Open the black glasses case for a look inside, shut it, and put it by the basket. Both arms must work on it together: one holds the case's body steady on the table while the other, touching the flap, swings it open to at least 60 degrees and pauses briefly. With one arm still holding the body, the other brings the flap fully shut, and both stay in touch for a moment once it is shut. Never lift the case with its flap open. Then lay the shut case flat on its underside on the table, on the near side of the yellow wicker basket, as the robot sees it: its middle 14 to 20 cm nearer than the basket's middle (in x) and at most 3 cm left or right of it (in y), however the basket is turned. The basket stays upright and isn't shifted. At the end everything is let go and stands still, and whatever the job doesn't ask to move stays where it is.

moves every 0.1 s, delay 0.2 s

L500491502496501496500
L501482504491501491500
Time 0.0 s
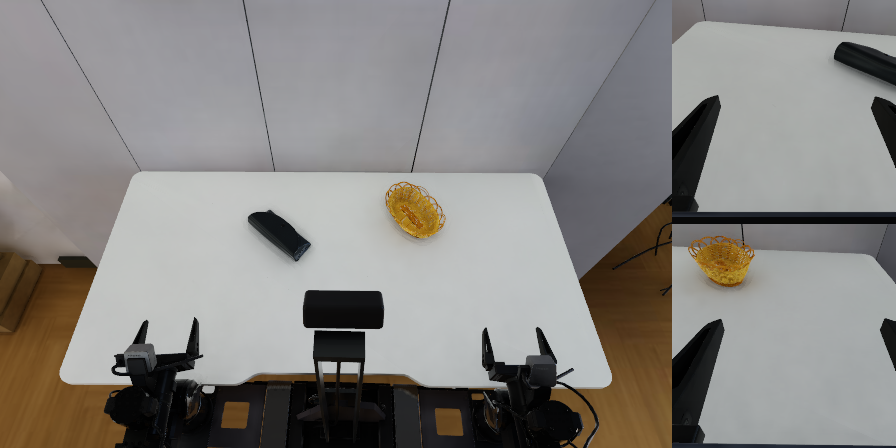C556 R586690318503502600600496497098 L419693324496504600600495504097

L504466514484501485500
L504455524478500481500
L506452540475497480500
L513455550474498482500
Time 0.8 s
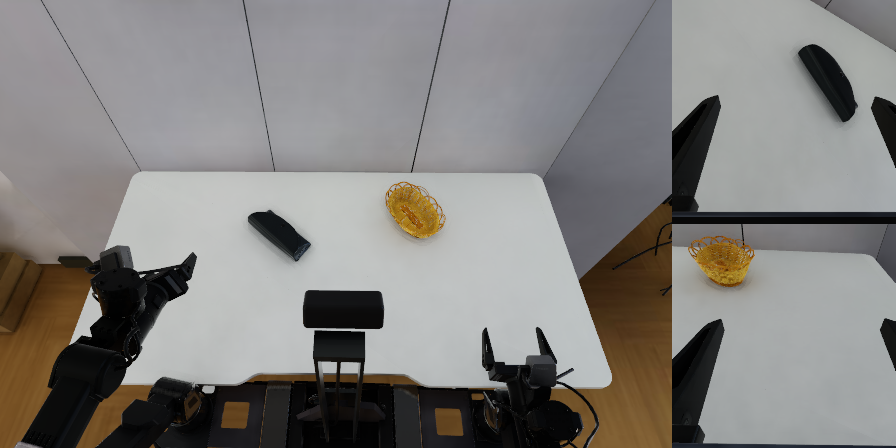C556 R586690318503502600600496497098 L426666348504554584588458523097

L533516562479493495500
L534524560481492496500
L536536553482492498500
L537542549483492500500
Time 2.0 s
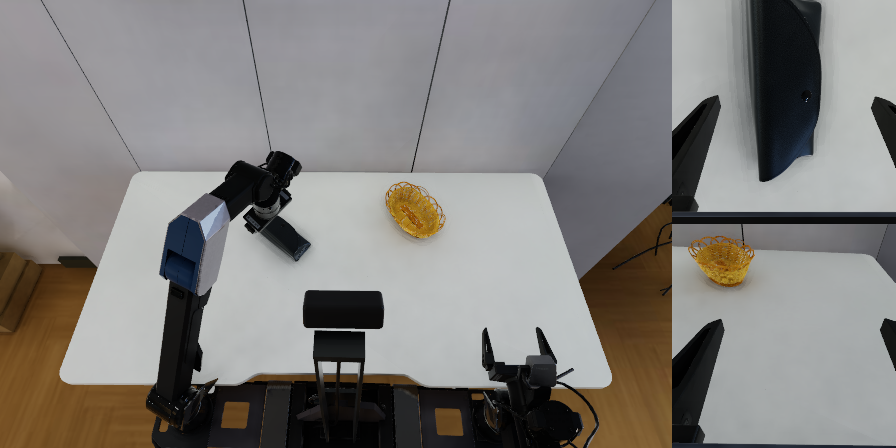C556 R586690318503502600600496497098 L462703395489592538568479571097

L500508501
L499504500
L499502500
L499502500
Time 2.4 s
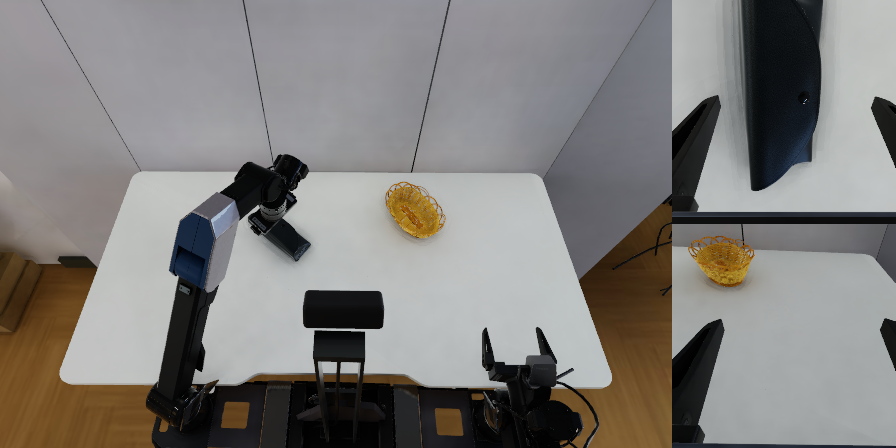C556 R586690318503502600600496497098 L463706395488592537567480571097

L499502501
L499502501
hold
L501510503500498500500
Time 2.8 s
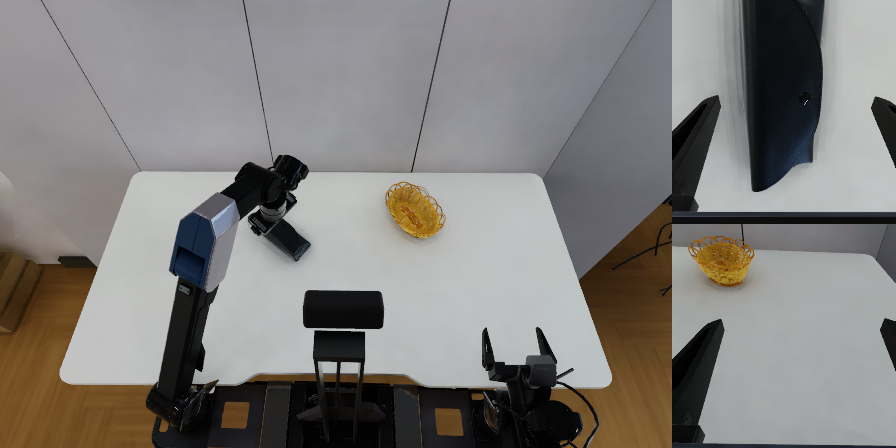C556 R586690318503502600600496497098 L463707395488592537567481571097

L503519505
L502527503
L500529500
L500525498499500500492
L499521498499500500492
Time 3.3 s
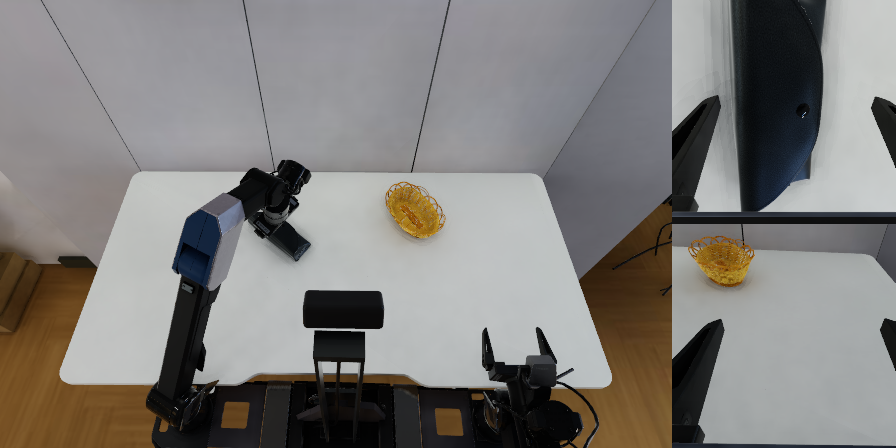C556 R586690318503502600600496497098 L464713397487592537566480572097

L500515499499500500487
L499512499499500500491
L500508500500499500490
L499506499500500500494
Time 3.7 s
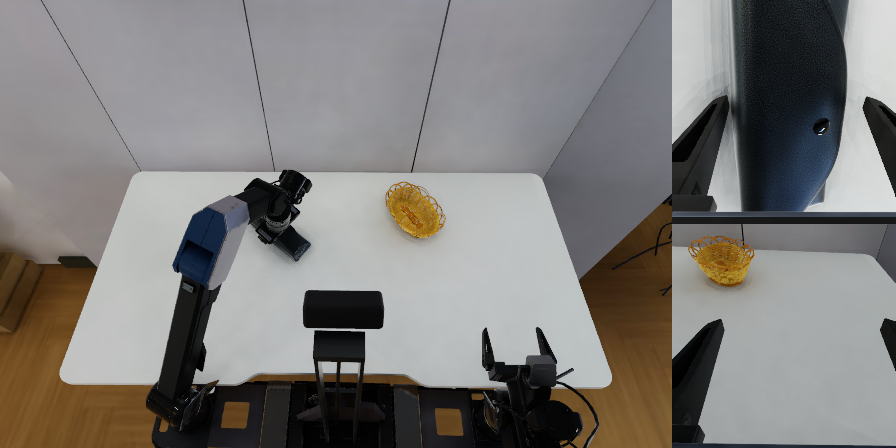C556 R586690318503502600600496497098 L464720397487592537566480573084

L500504500500500500460
L500502499499500500460
L500501500499500500460
L500502500499500500460
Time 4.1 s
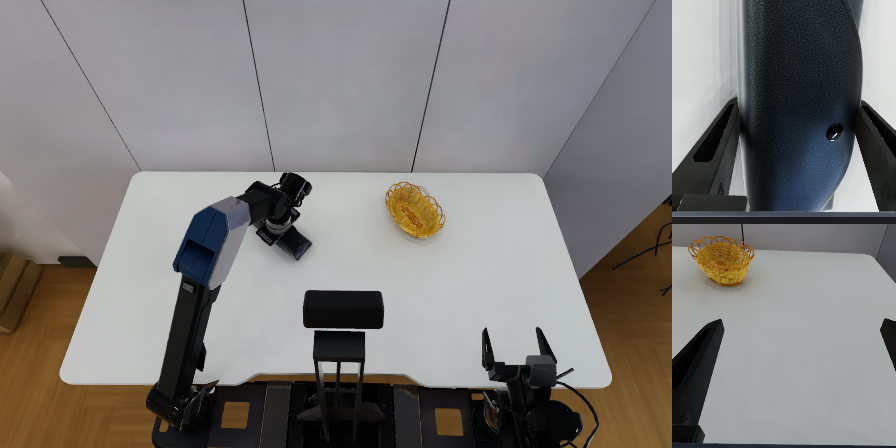C556 R586690318503502600600496497098 L464722397487592537565480573067

L500502500500500500460
L504502498500504500490
L507501497500508500490
L515501493499515501490
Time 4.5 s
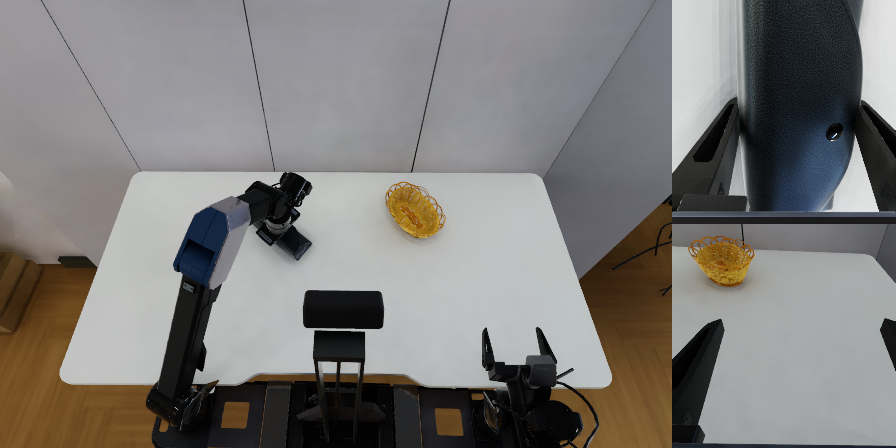C556 R586690318503502600600496497098 L464722397487592537566480572067

L521501489499521500490
L528501486499527500490
L531501484499530500490
L533500484499531500490
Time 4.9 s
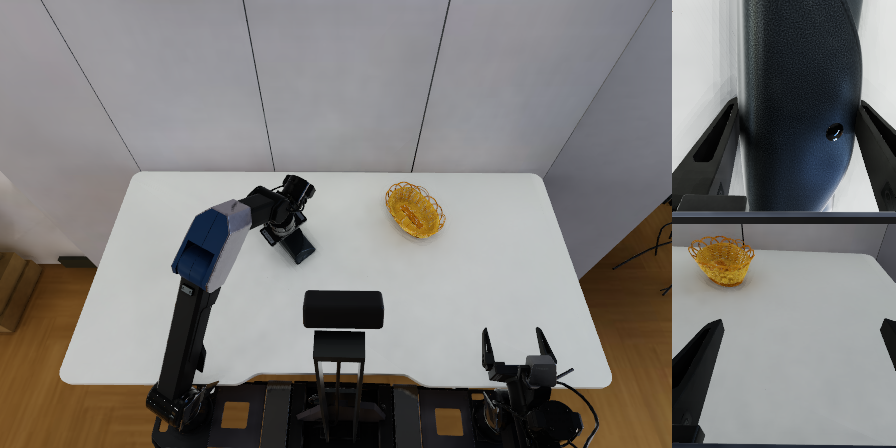C556 R586690318503502600600496497098 L470722395496592540581480555068

L533500483499532499490
L533500483499532499490
L532500483499532500490
L532500484499532500490
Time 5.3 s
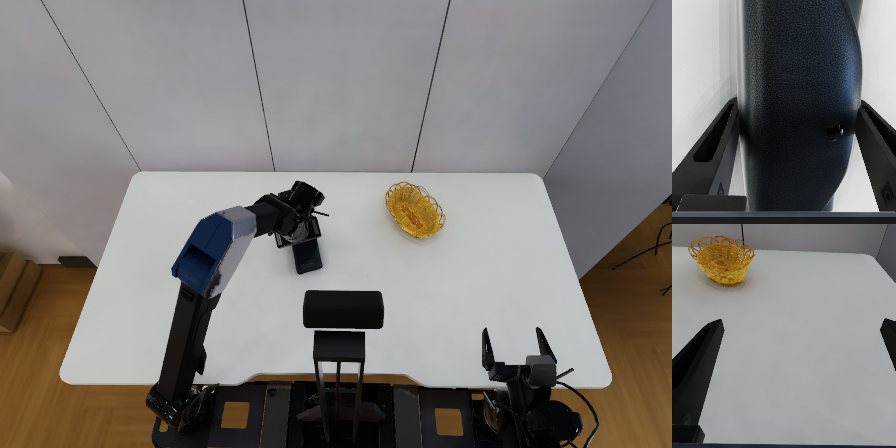C556 R586690318503502600600496497098 L482722390513592538597481514068

L532500486500531500490
R495492504497497506494 L528500488500527500490
R491483509495494511494 L525500489499523500490
R482470523489489519483 L518500492499516500490
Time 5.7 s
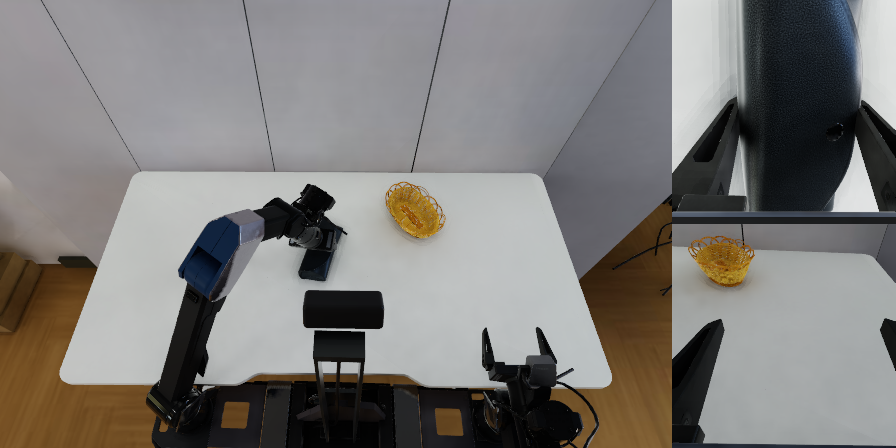C556 R586690319502502600600498498097 L494722384528592528593481470067

R472464535483485526486 L513500494500512499490
R463469551477485527479 L507499496500507499523
R458474562473486527485 L503499498499502500523
R442487570471483527480 L502498499500500500518
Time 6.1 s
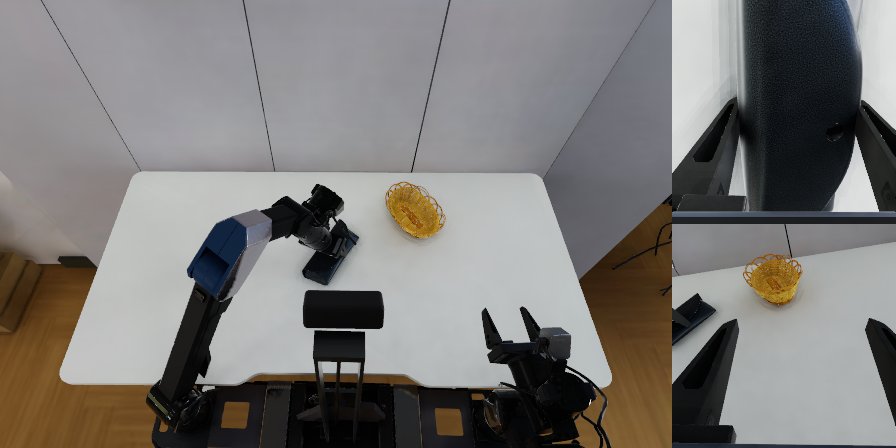C556 R580677326487509599596526510076 L500722381533592522585481451069

R437496576469486527487 L500499499
R429513577467488525482 L500488499
R424526577466489523488 L500478499
R420544571467490520485 L500464496504504500500
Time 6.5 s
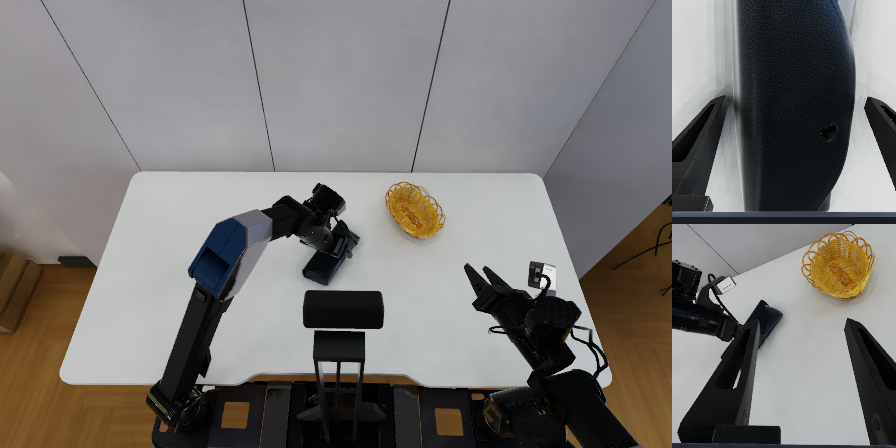C556 R565668344467524591580558514051 L501721381534592521584480450088

R418556565467492517490 L499453492509507500500
R419570554468493514494 L496461482519514500460
R422578544470494511500 L494475474526520499460
R430584532472495508500 L490489465526522500460
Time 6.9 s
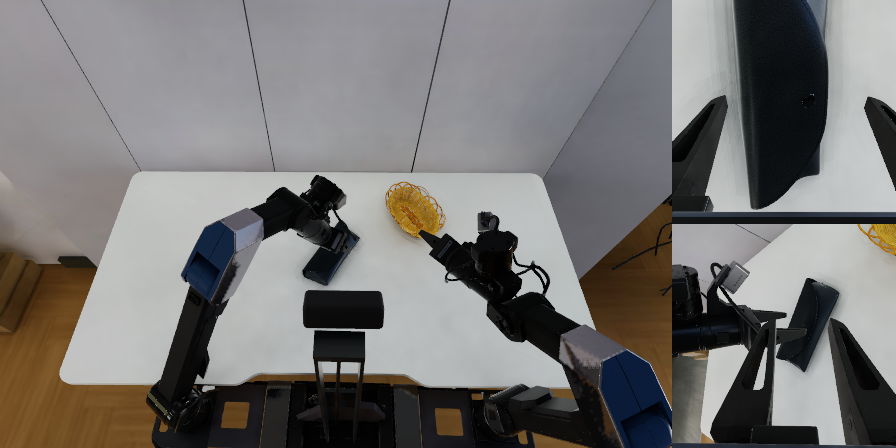C556 R543675364450539578561579500033 L500710379534590526581486442082

R439585522475496506500 L488492464526521501460
R457568512481497502500 L488499467525520501460
R472549506487498500500 L490507469524519500472
R484528503493499500500 L491510477517513500491
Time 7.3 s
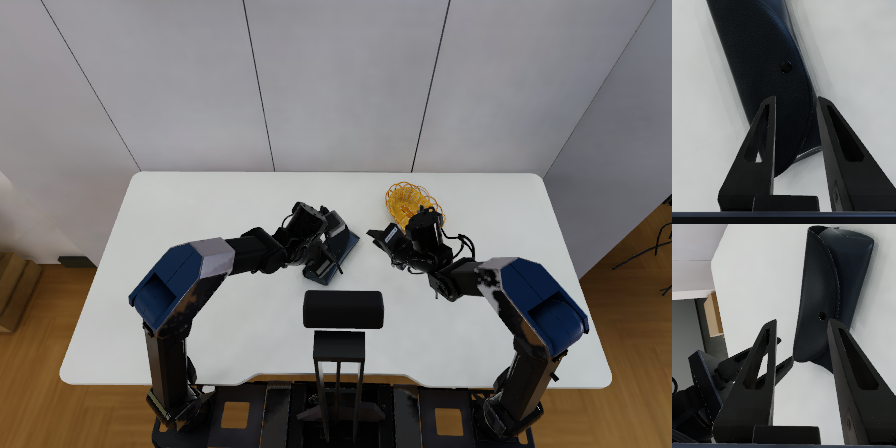C556 R520699375440552561550584478033 L497704369546576546559513420018

R491519501497500500500 L493509482510508501500
R496511500 L497505491506504500500
R498505500 L499505495503502500500
R500504499 L499504498
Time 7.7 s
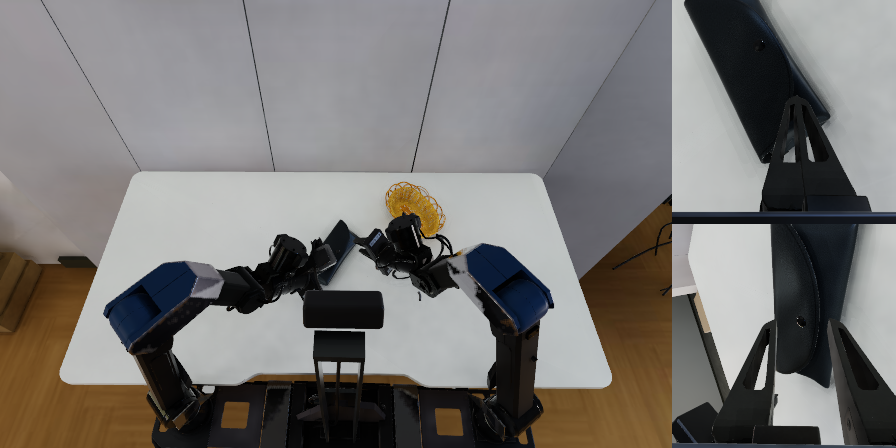C556 R514709377439556556549582471033 L495708361555564554545531416000

R500502499
R500502499
hold
hold
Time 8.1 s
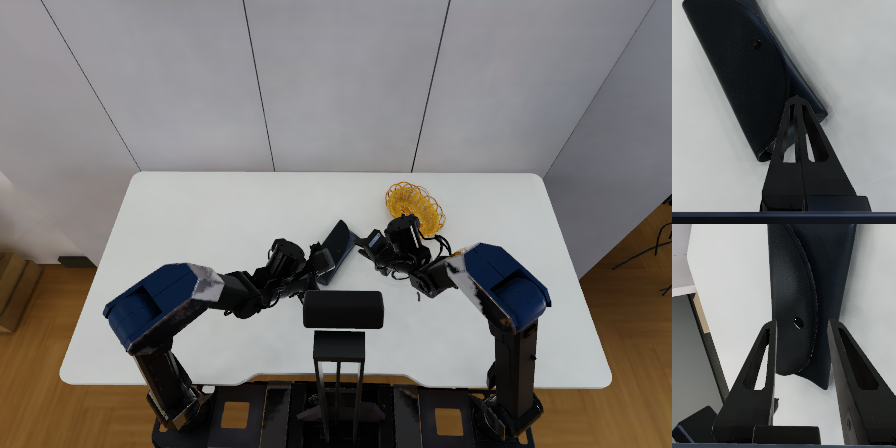C556 R514709377439556556549582471033 L494709360555564554544532416000

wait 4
R497504500 L500506501500500500509
R494508500 L500512503
R491514498 L500520503
R490517498 L501524503
R489517498 L501522503
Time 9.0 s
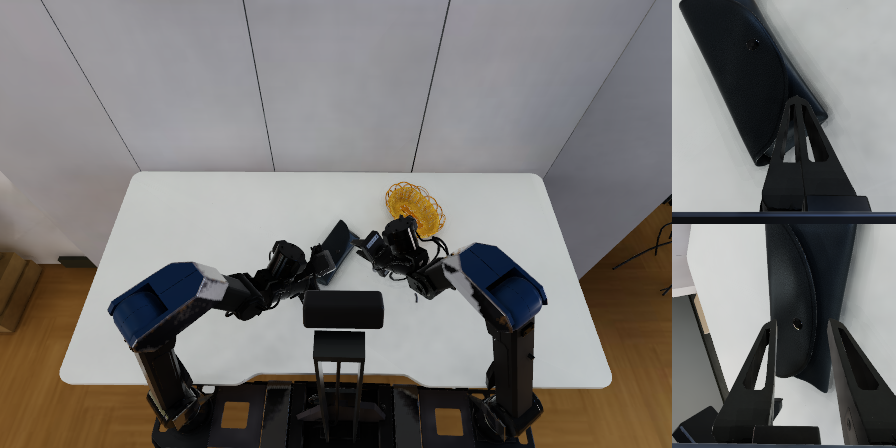C556 R512711377439556556549583471033 L495712361555563554544533417000

R489515500 L500519503
R490511501 L498514502
R491508503 L497512501
R491502504 L496510501
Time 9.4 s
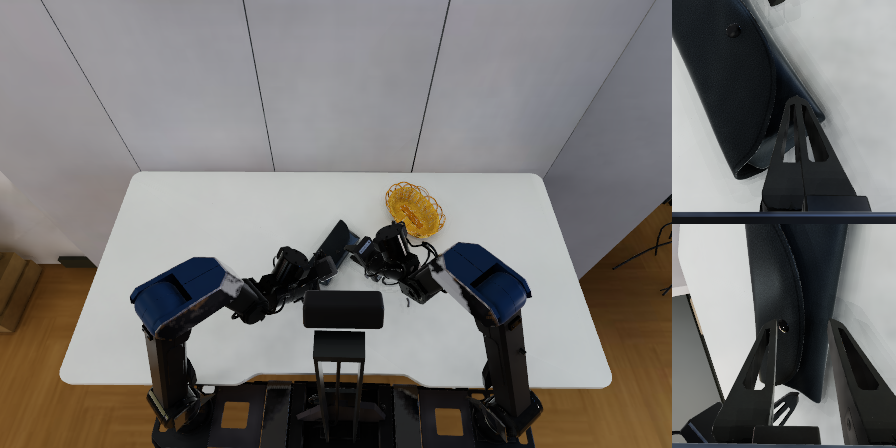C556 R509716376439557556549582470033 L496718362555564554544533417000

R492499505 L496510501
R492497505 L495509500
R493496504 L495508500
R493494504 L495508499498499502500
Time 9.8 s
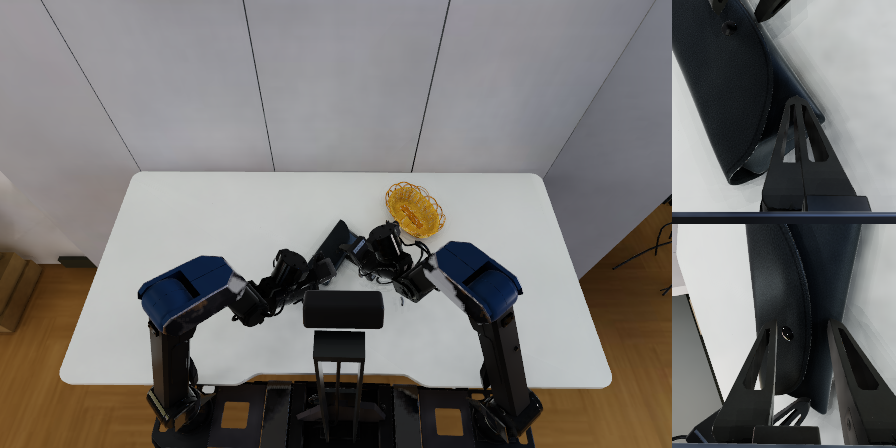C556 R506717378439556556549582471033 L496720362557562555544533417000

R493491504 L495508499498499502500
R492490504500499500500 L495508500498499502500
R491489505500499499500 L495508499497499502500
R488487506499499496495 L495508499497499502500
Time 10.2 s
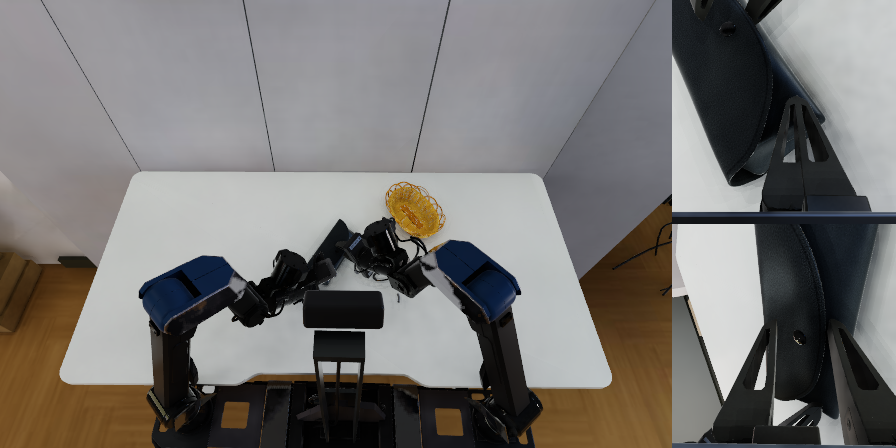C556 R504716379440558555550581470033 L496720362557561555544534417000

R487485507497500494495 L496507499498499502500
R484486508496500492495 L496507499
R482488510495499490495 L496506499
R480494510495499490495 L496505499
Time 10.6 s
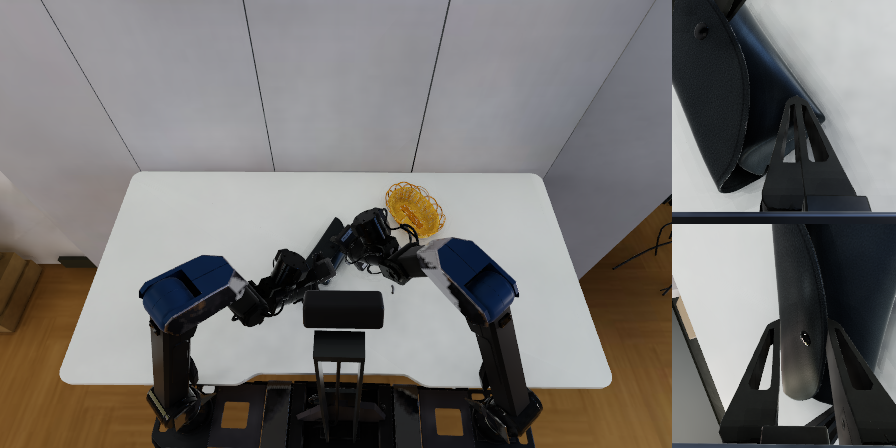C556 R500712381444564553555576466028 L496720363557561555544533417000

R481499511495499490495 L497505499
R484505508495499492495 L497505499
R486508507496499493495 L497504499
R491509505497500495495 L497504499
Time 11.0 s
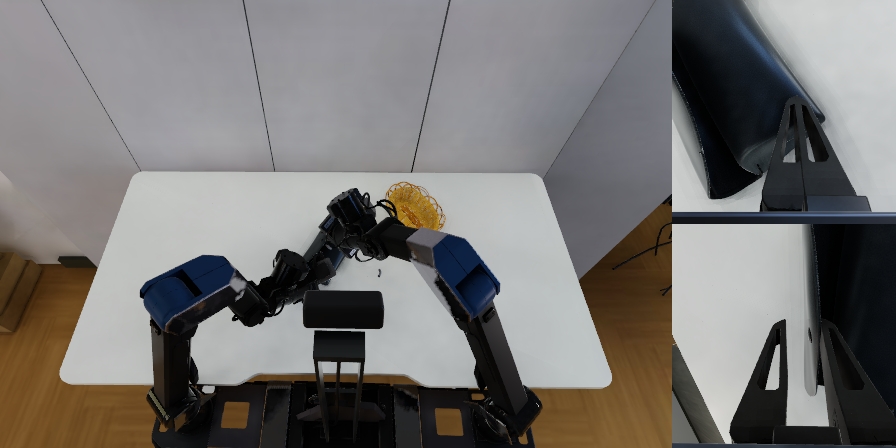C556 R493709386453575547565565461020 L496720363557561555544533417000

R494507503498500497495 L497504499
R498505501499500498495 L497504499
R499501501499499499495 L497504499
R499499500500499500495 L497504499
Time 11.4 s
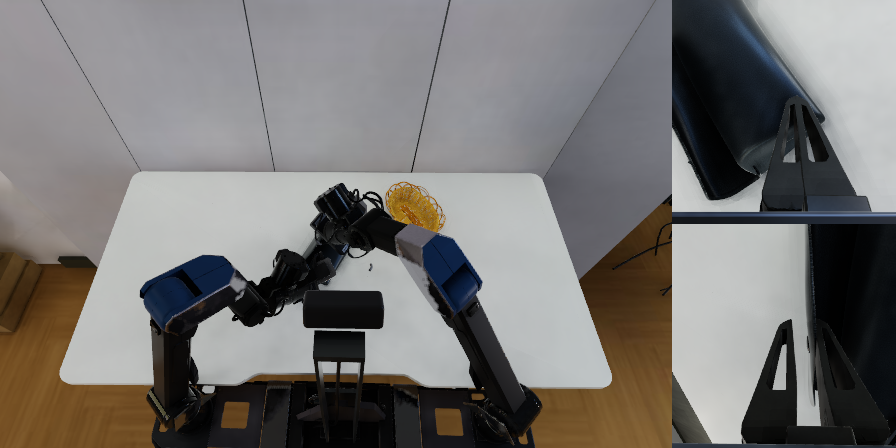C556 R491711387457578545568561459014 L496720363557562555544533417000

R499498501500500500495 L497504499
R499498501500500501495 L497504499
R500498501 L497504499
L497504499
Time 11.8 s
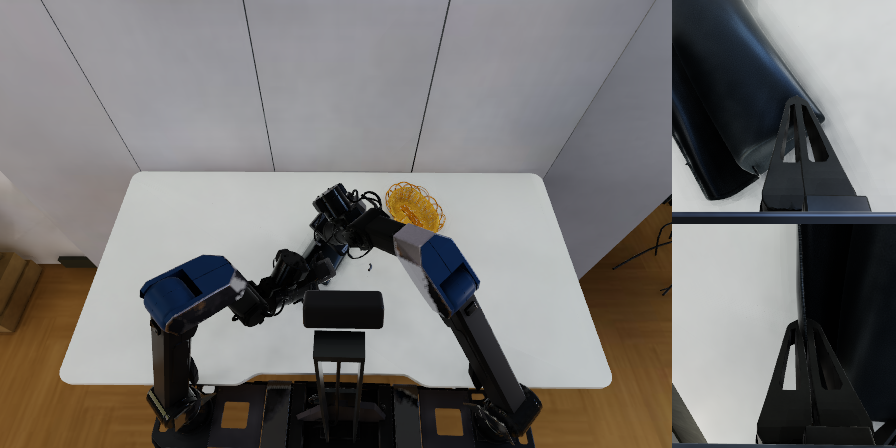C556 R491712387458579544569560459005 L496720363557562555544533417000

L497504499
R500499500500500500509 L497503499
L497503499
L497504498
L497504499
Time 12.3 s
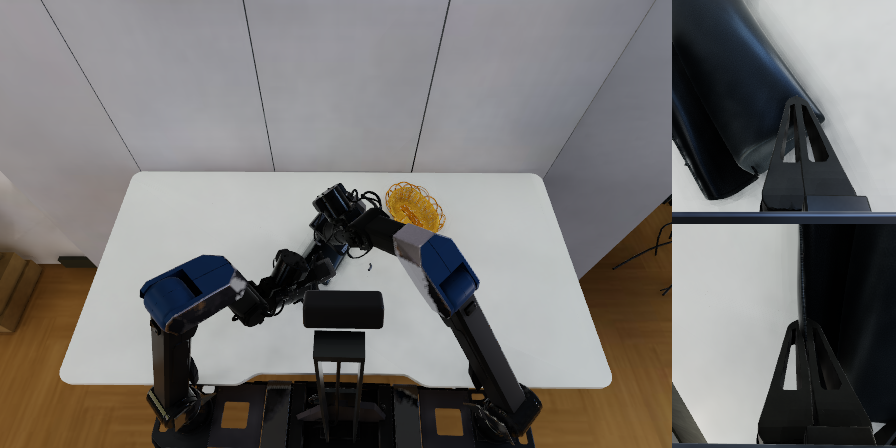C556 R491712387458579544569560459005 L496720363557562555544533417000

L497504499
L497504499
L497504499
L497504498
L497504498
R499497497502500503514 L497504499499500501490
R498495495503500505508 L497504499
R509499491504500507507 L497503499
R517503487505500508500 L497504499
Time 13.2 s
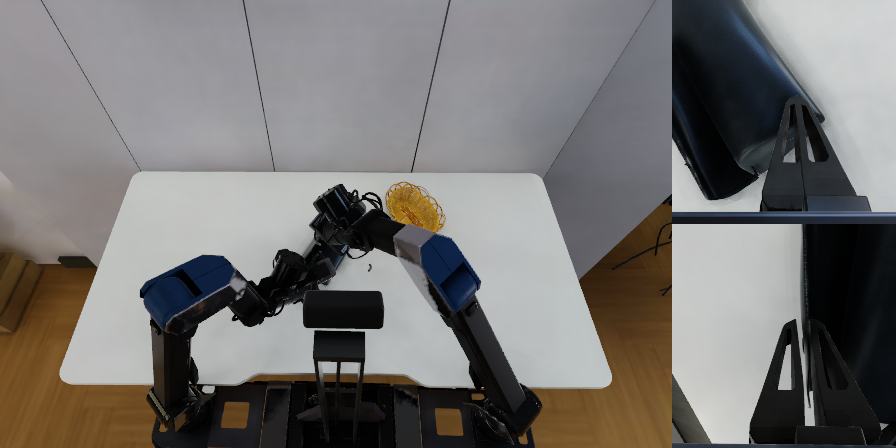C556 R490712387456577545567562460012 L496720363557561555544533417000

R524506486503500504511 L497504499
R526504488501501501509 L498503499
R524508489501501500512 L498503498
R523511489501501500507 L498503498
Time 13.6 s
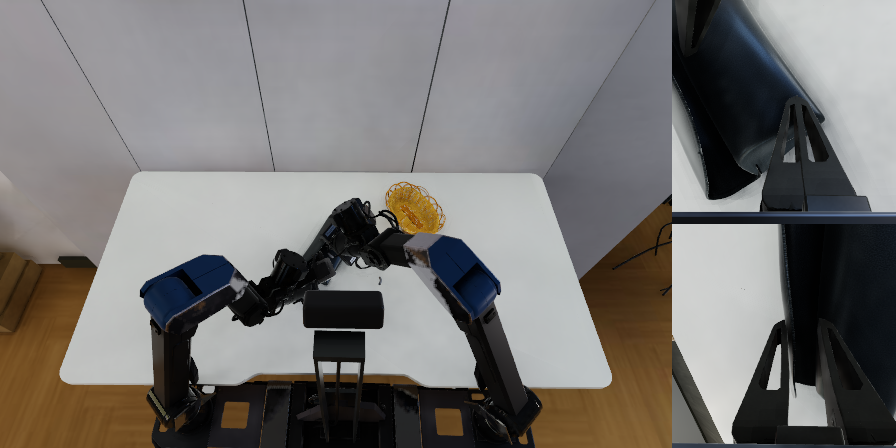C556 R495713382449571548562569463023 L496720363557562554544533417000

R520512490 L498503499
R517513492 L498503499
R511512495 L498503498
R509513497 L497503498
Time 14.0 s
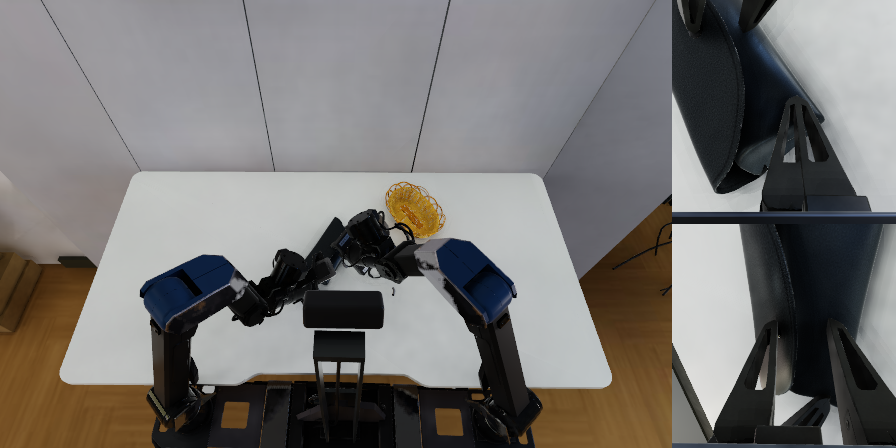C556 R502716378448570550561571464032 L496720363557562555544533417000

R507513498 L498503498
R507514498 L498503498
R507514497498500497500 L498504498
R507514497498500497500 L498503498
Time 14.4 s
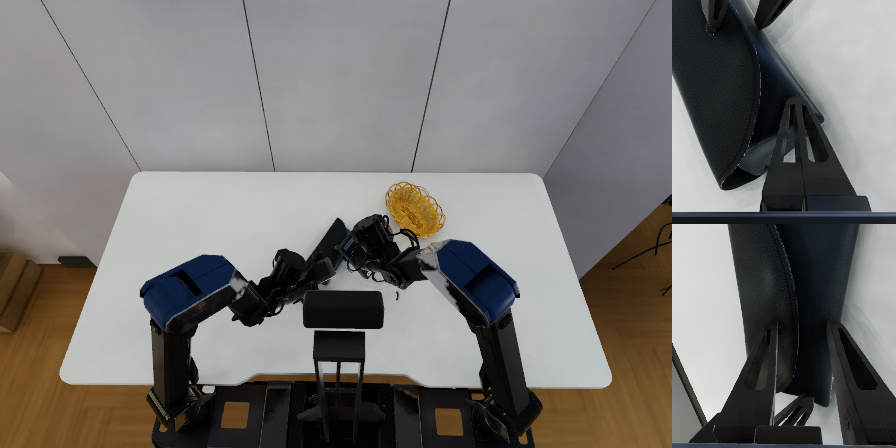C556 R504718377448568551560572465032 L496720363557561555544533417000

R505513498498500498500 L498504498
R505512498498500498500 L498504498
R504511499498501497500 L498503498
R504510499498501497500 L498504498
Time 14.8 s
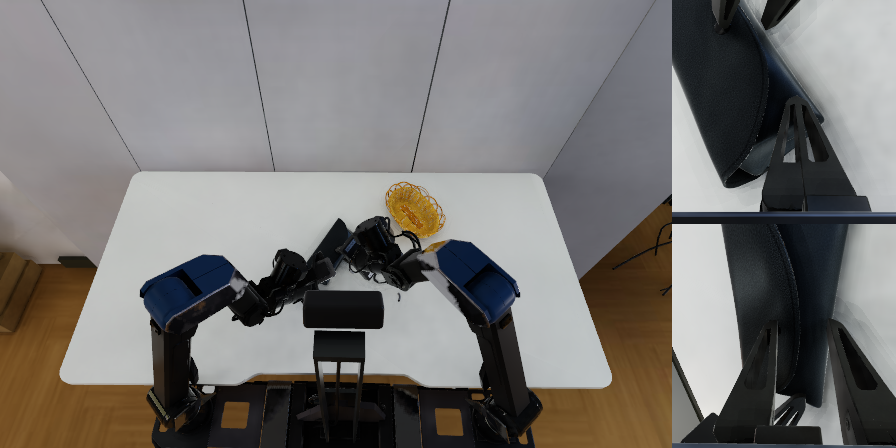C556 R505719377447568550560572465032 L496720363557561555544533417000

R504510499498500497500 L497504498
R504510499 L497504498
R503509499 L498504498
R502507499 L498504498
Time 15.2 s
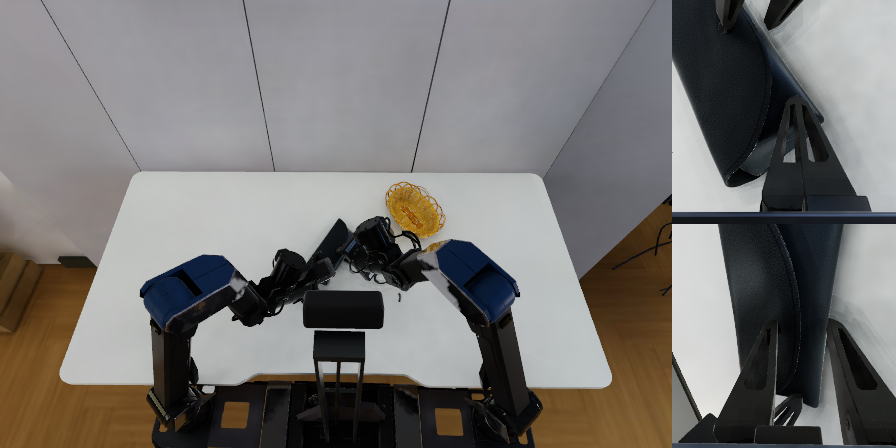C556 R505720377448569550561571465032 L496720363557561555545533417000

R502506499 L497504498
R502506499 L498504498
R502506499 L498504498
R502506499 L497504498
R502506499 L497504498
R502506499 L498504498
R502506499 L498504498
R502506499 L497504498
R502506499 L497504498
R502506499 L498504498
R502506499 L498504498
R502506499 L498496497
R502506499 L498489495
R505496497 L498482494
R509486495 L502475495
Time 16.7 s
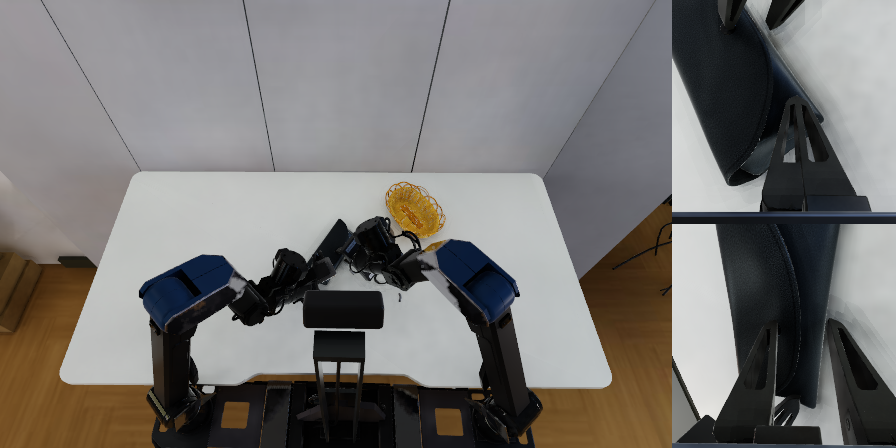C556 R505720377448569550561571465032 L495720362555564554544532416000

R521466493502500499500 L510459504503496495500
R528445493507500500500 L517441514505492490500
R536426496515499502540 L522444530505483487500
R542419497521498502540 L521454544504474486500
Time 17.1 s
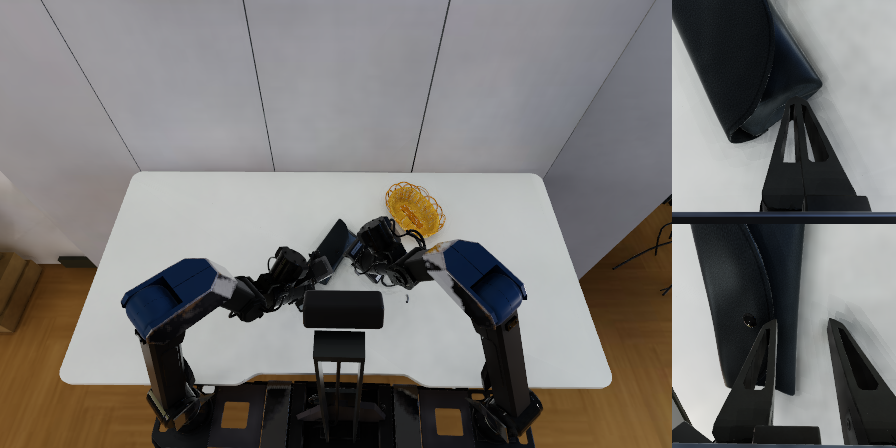C556 R513717373453574547566566463033 L491716361546570554551529419000

R549422493523499500539 L522473546503475487540
R552425487523500499519 L522485542502478487540
R554431480524500498507 L518491530502485490540
R556434475525501496500 L516490521504492492540
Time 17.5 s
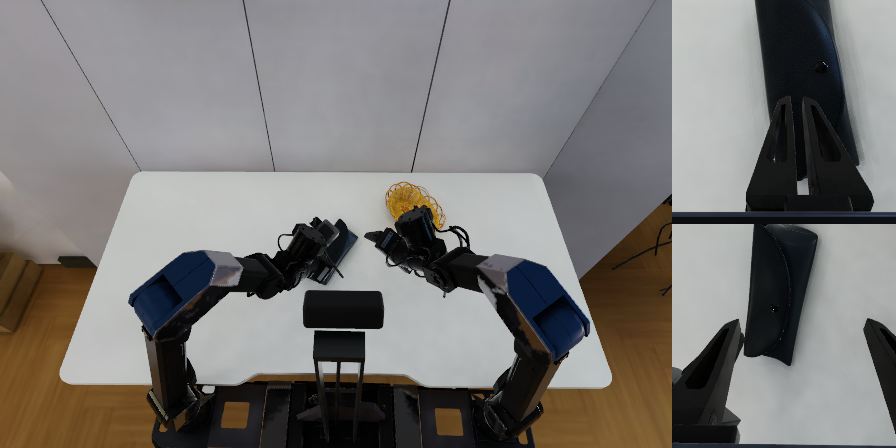C556 R527698371454566560570568479081 L494709375532567567578521441020

R557440467526502494500 L513489513504497493540
R557443462527502493500 L512488509505499493538
R555452456526503492500 L512486506505501494522
R553457453527504491500 L512483505505502494508
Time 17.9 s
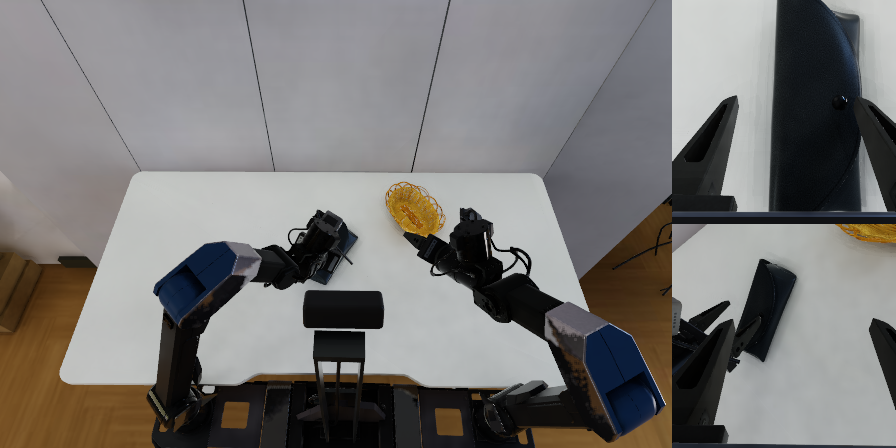C556 R548681362462553575579561497084 L496713381525568569586518452081

R541467458523503492500 L512481504505502494500
R532474465519503494500 L512481504505502494500
R517480479513502498500 L512481504505502494500
R506485489508501501500 L512480504505502494500
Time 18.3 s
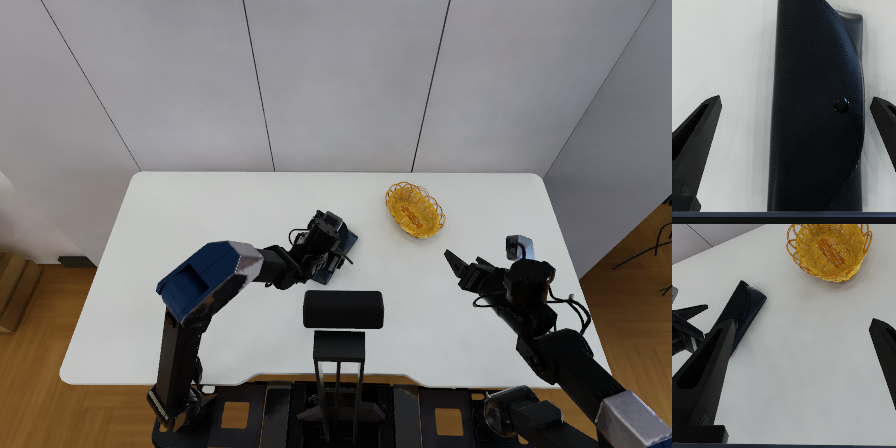C556 R565672348471539588588548508084 L496713381524568569586518452095

R501489495505500501500 L509485503504501495500
R500491497504500501500 L506489502503501497500
R500492497503499501500 L504494500
R499492496503499501500 L503497500
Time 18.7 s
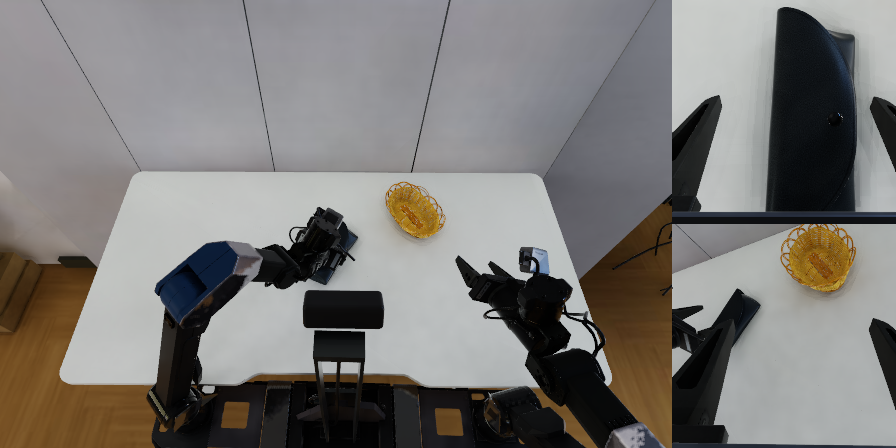C556 R568670345474534590589546509084 L497710382527565571586516453095

R500493498503500501500 L501498500
R500496499
R500498499
hold
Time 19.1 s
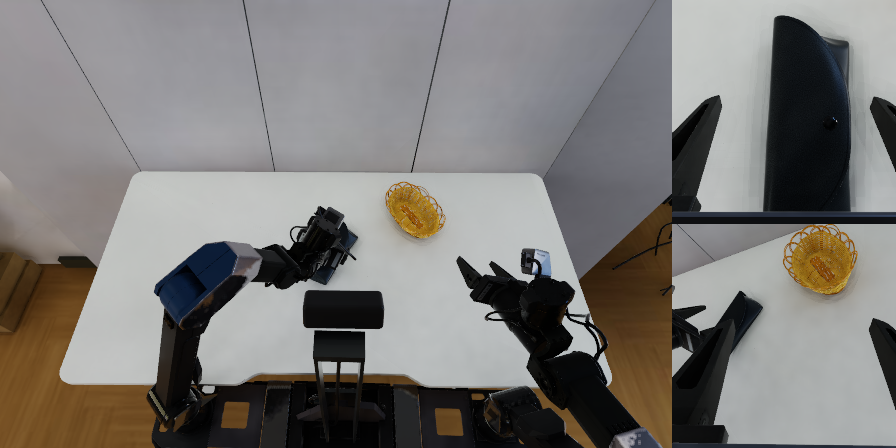C556 R568669344473532591588546510084 L498709382528564572586516452095

hold
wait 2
L503507499
L505513499500502500500
L504523498
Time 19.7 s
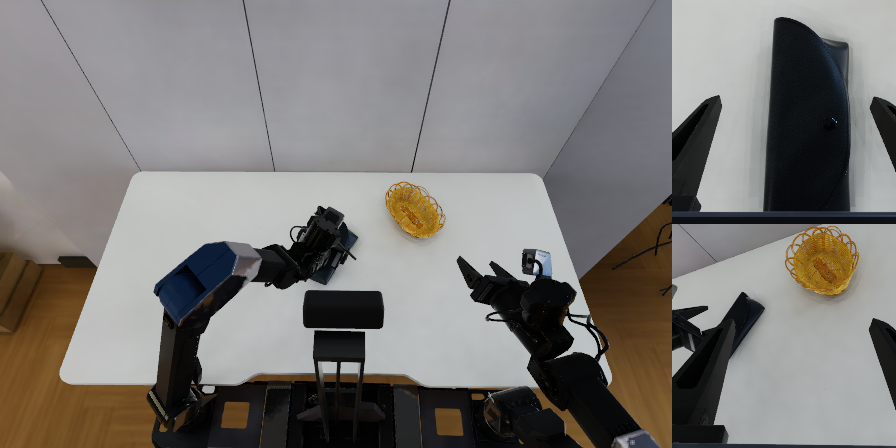C556 R568668344473532591588546511084 L499709383529563572586516452095

L500531498
L499529498498500501494
L499525499499500501494
L499517500499500501488
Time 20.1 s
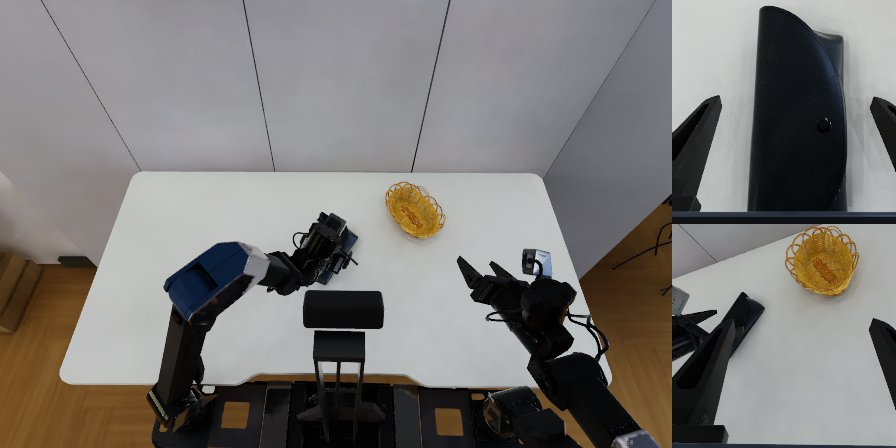C556 R568668344473532591588546511084 L500715382530562572586515451095

L498515499499500501491
L499510500499500501490
L498509500499499501494
L498506500499499501460
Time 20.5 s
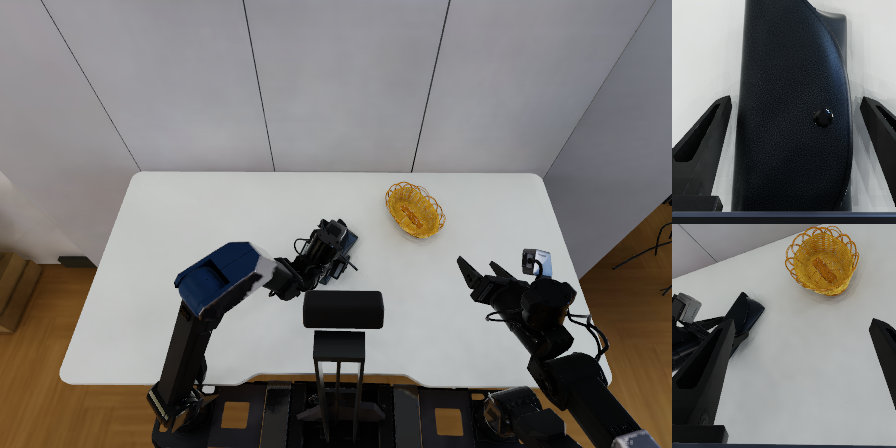C556 R568668344473532591588546511084 L500721382531562572585515450082

L499504500500500500460
L499504499499500500460
L499504499499500500460
L499504500499500500460
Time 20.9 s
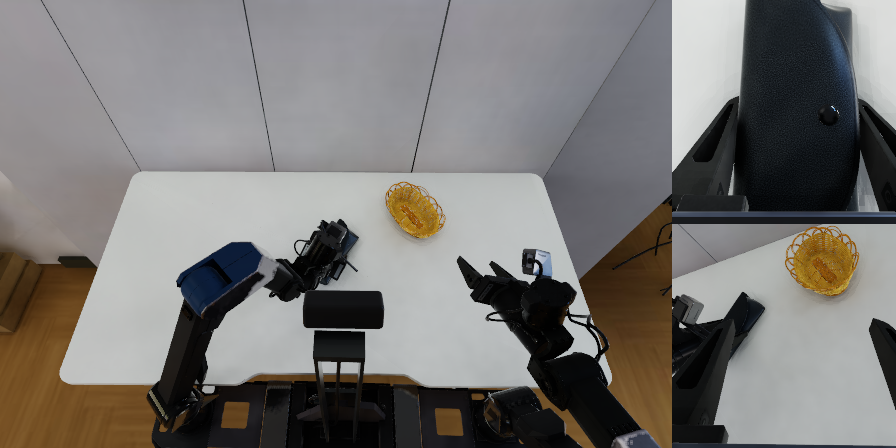C556 R568668344473532591588546511084 L500722382530562572585516451068

L499501500
L499498499
hold
hold
hold
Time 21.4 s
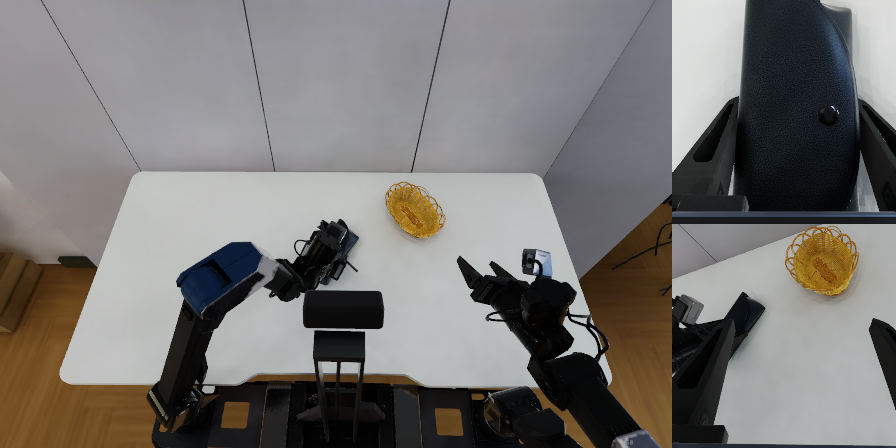C556 R568668344473532591588546511084 L500722382530563572585516450068

hold
L500497500
L500494500
L507482498500502500490
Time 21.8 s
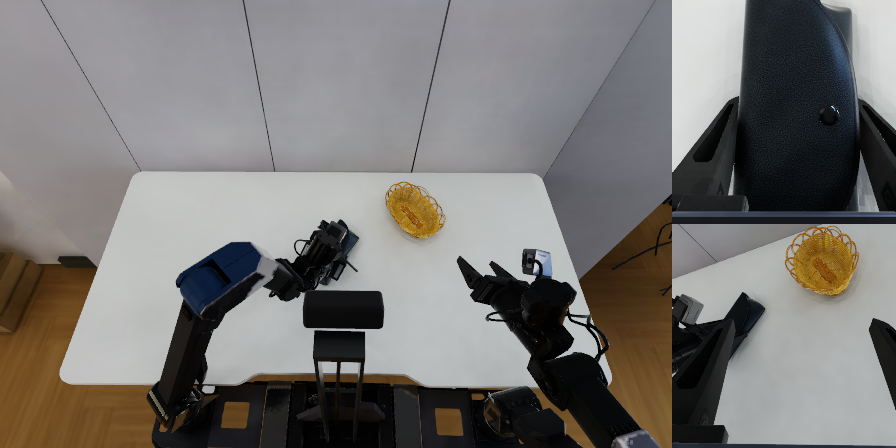C556 R568668344473532591588546511084 L500722382530563571585515450068

L514471497501505500490
L528459495502510499490
L538454492502514498490
L548458489502517497490
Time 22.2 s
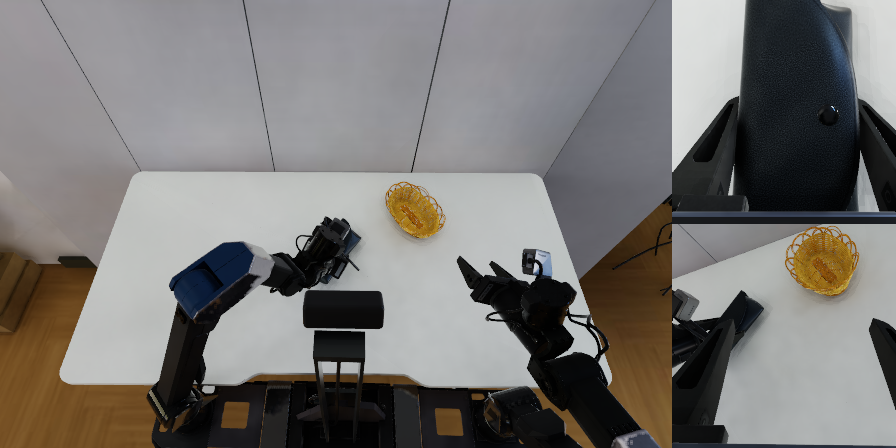C556 R568668344473532591588546511084 L502716380532566568582516446068

L552463488503519498490
L556477486502521499490
L558491485501521499490
L557507485501521500490
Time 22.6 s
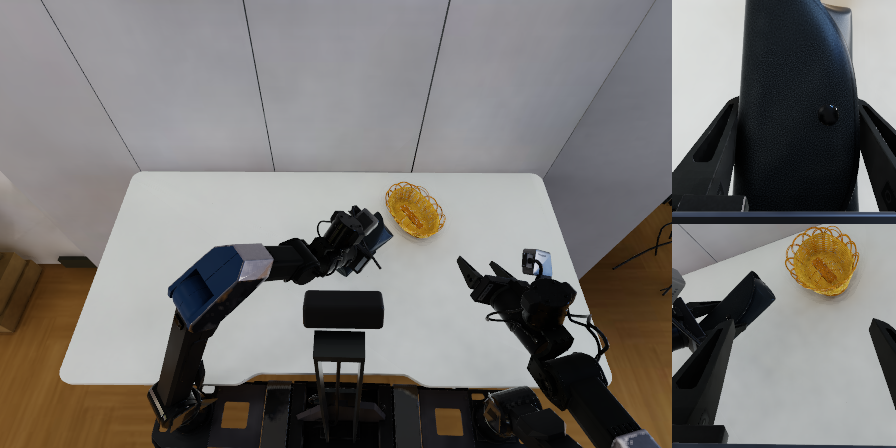C556 R568668344473532591588546511084 L520701375550564559567516427068

L557516485501521500490
L553523486500519500490
L551528487500518499490
L536529491501513499490
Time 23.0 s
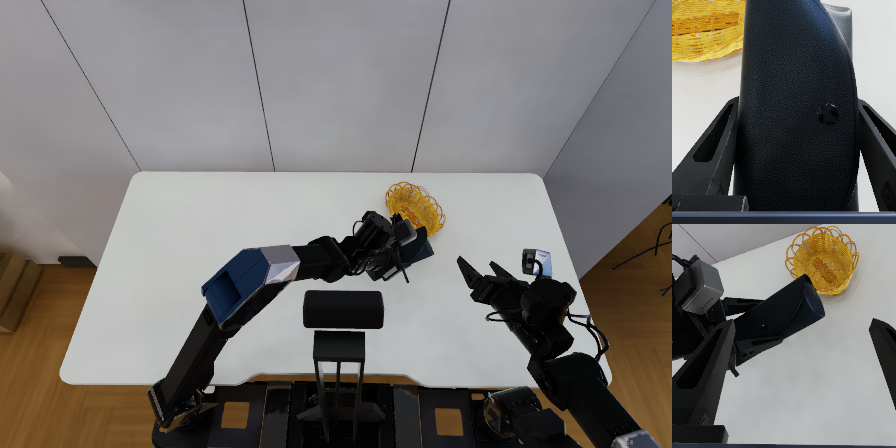C556 R568668344473532591588546511084 L542704368565564542542516411068

L523530495501508500490
L511523498501504500490
L506515501
L503506501
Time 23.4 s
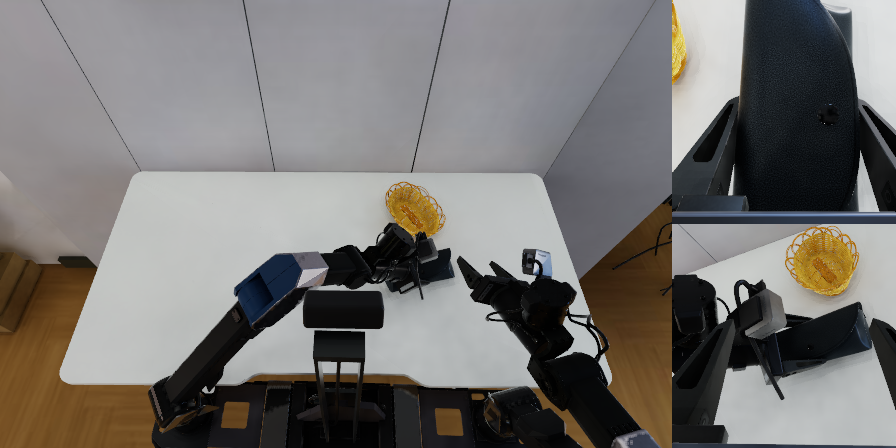C556 R568668344473532591588546511084 L554716364570565530527515405068

L502502501
L502499501
L502498500
L502498500
